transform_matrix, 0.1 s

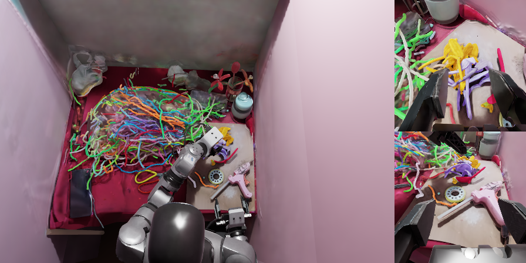R 160 -138 95, 92 18 -33, 19 -98 -1, 80. L 372 -87 83, 51 -53 -68, -73 -68 -1, 50. Camera 42 -20 1108, 34 1 -94, 5 -100 1
right matrix: 0.328 0.193 0.925 0.160 0.059 -0.981 0.183 -0.138 0.943 -0.005 -0.333 0.095; gripper: 0.080
left matrix: 0.452 -0.735 0.506 0.372 -0.504 -0.678 -0.535 -0.087 0.736 -0.014 -0.676 0.083; gripper: 0.050

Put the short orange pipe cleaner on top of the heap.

left matrix: 0.287 -0.903 0.320 0.331 -0.698 -0.425 -0.575 -0.080 0.656 -0.058 -0.753 0.085
